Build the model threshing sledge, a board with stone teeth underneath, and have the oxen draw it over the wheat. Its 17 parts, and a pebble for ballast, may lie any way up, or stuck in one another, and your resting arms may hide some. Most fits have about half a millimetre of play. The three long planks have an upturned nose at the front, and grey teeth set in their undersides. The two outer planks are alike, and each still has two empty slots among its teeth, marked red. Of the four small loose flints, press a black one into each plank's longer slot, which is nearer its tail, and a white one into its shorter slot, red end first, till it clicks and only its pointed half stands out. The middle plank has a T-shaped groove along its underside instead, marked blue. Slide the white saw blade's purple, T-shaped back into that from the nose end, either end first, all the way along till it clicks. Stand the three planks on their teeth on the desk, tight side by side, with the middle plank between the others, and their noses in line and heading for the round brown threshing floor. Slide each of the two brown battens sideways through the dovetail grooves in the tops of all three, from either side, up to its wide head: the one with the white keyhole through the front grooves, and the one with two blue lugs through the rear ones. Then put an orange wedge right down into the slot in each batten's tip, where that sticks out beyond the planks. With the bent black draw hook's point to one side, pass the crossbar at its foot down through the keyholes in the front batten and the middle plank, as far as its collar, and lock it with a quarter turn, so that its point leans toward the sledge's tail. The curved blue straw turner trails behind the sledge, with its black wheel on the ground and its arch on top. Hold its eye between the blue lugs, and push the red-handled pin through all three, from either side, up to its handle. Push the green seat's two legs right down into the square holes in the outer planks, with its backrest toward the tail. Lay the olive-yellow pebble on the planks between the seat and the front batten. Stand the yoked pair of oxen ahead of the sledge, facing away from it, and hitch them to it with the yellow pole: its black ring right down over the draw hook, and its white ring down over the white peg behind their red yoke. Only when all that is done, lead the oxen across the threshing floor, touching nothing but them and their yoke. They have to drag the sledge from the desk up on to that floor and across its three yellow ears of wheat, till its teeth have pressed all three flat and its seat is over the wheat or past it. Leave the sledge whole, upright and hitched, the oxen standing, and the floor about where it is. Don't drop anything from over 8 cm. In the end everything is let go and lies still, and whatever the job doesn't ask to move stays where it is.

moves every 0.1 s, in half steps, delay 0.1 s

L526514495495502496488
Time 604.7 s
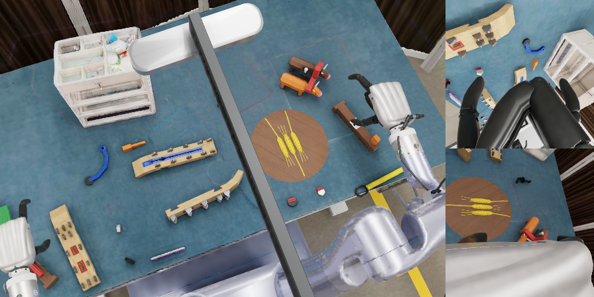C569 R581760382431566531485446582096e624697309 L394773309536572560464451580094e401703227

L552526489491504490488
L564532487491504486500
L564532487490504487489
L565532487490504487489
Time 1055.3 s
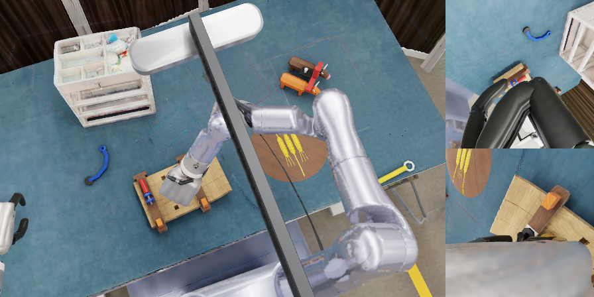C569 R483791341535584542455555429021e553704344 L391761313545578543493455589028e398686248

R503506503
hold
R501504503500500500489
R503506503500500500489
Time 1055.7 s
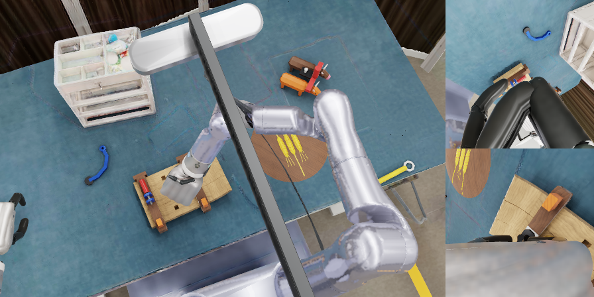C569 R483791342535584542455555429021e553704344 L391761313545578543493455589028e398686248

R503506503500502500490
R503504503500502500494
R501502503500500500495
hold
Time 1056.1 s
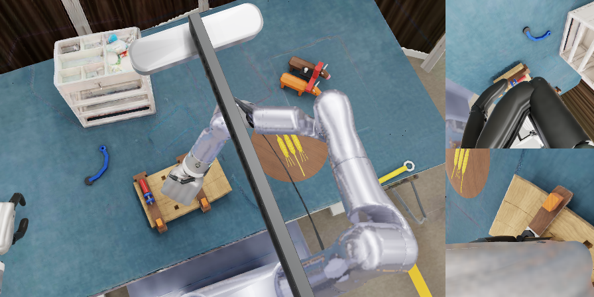C569 R484792342535584542455554429008e554705344 L391761313545578543493455589028e398686248

R500500500
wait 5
R500502500502516501496
R498502499500532500496
R497502501500536500496
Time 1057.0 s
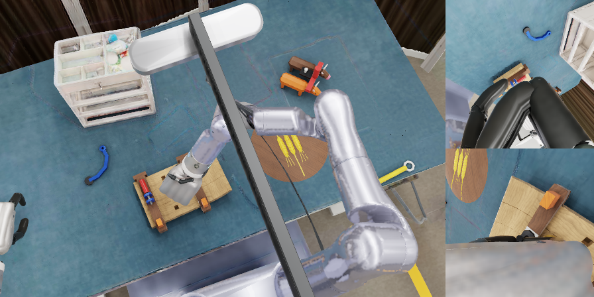C569 R483792342540584537446554435008e554703344 L391761313545578543493455589028e398686248

R497502501503536499496
R497502501503534499496
R497502501503534499496
R497502501502534501496
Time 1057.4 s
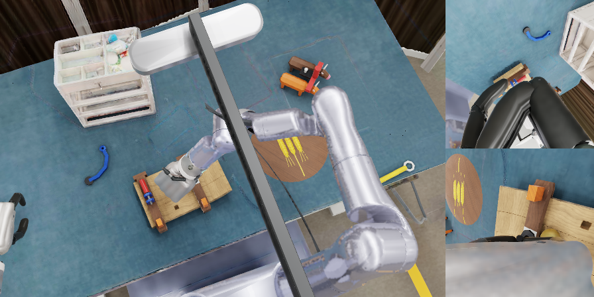C569 R482792341550584523430554454008e552700344 L391761313545578543493455589028e398686248

R499502502503532499496e490492498
R499500502503534499497
R499502502503534499497
R497502503503532499497
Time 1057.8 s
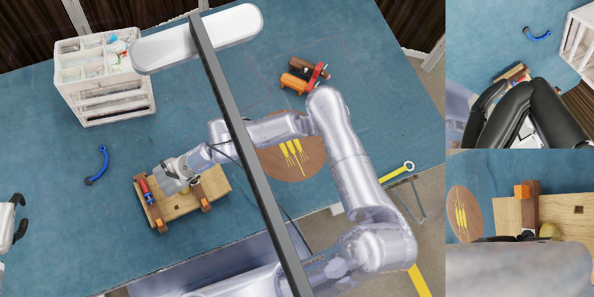C569 R482792342554584508419554475008e550698344 L391761313545578543493455589028e398686248

R497502503503534499497
R499502502503534499497
R499502502503534499497
R499500504501534498497
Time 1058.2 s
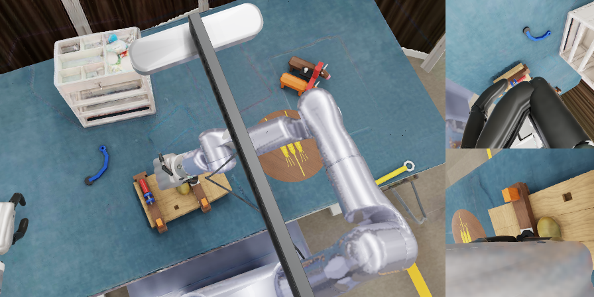C569 R481792342554584493416554498008e546699343 L391761313545578543493455589028e398686248

R499502504501536498497
R499502504501538498497e482522491
R499502502501536498497e481524488
R499502502500536500497
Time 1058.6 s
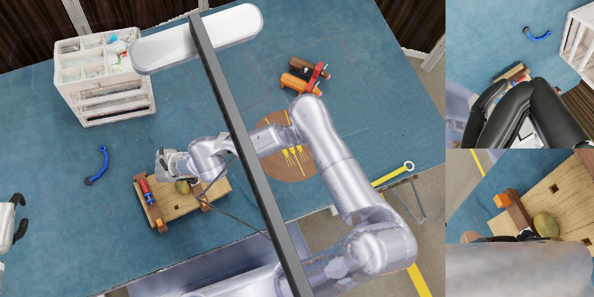C569 R480792342549584477420554524007e541702341 L391761313545578543493455589028e398686248

R499502502501536498497
R499502504501538498497
R499502502501538498497
R499502502500536500497
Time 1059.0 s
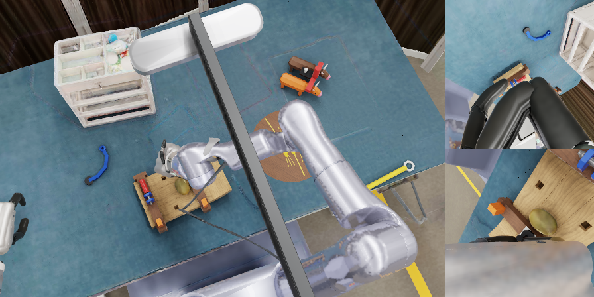C569 R480792343541584464430554546007e536703338 L391761313545578543493455589028e398686248

R499502502500536500497
R499502502501520498497
hold
hold
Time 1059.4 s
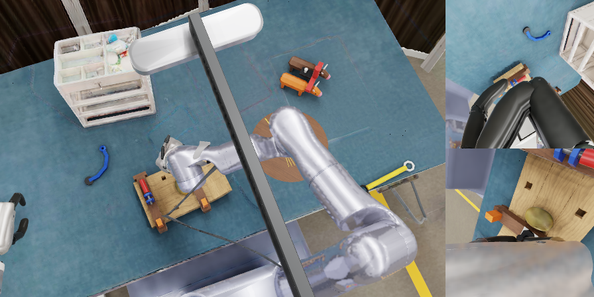C569 R479792343537584460436554554007e534704337 L391761313545578543493455589028e398686248

hold
hold
R501502498498500499514
hold
R500500500500502500511
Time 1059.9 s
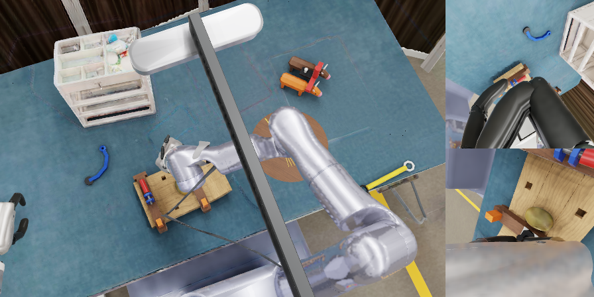C569 R479792344537584460436555554011e534704336 L391761313545578543493455589028e398686248

R500498500499502502505
R500498500500500500512
R499498502500500500511
R499498502500500500507
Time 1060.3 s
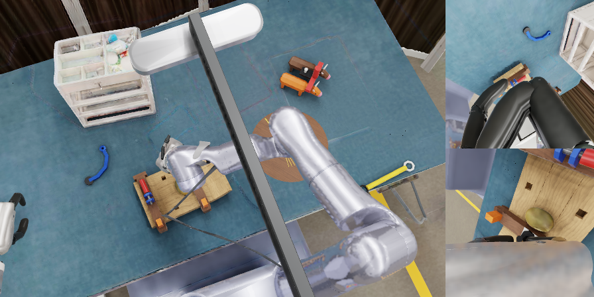C569 R479792343537584459436554554020e534704336 L391761313545578543493455589028e398686248

hold
R495488507
R491480512
R488474513
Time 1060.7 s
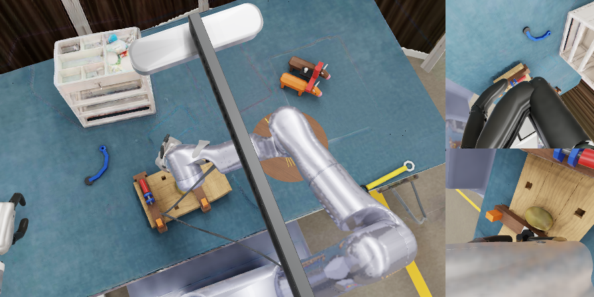C569 R479790345537584460436554554020e533703336 L391761313545578543493455589028e398686248

R491476512
R495484507
R497494501
hold
